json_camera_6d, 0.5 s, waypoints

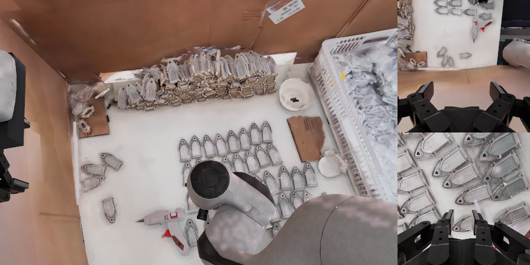R 23 186 809, 1 32 95, -23 92 -31, 27. L -253 31 400, -1 36 93, 19 92 -35, 85. Camera 901, 0 -32 -95
{"right": {"position": [0.023, 0.186, 0.809], "rotation": [0.973, 0.217, -0.083, -0.232, 0.923, -0.306], "gripper": 0.027}, "left": {"position": [-0.253, 0.031, 0.400], "rotation": [0.982, -0.173, 0.078, 0.189, 0.918, -0.350], "gripper": 0.085}}

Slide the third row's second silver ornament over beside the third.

{"right": {"position": [0.027, 0.159, 0.729], "rotation": [0.976, 0.207, -0.068, -0.218, 0.927, -0.306], "gripper": 0.085}, "left": {"position": [-0.254, 0.032, 0.401], "rotation": [0.982, -0.173, 0.079, 0.190, 0.920, -0.342], "gripper": 0.085}}
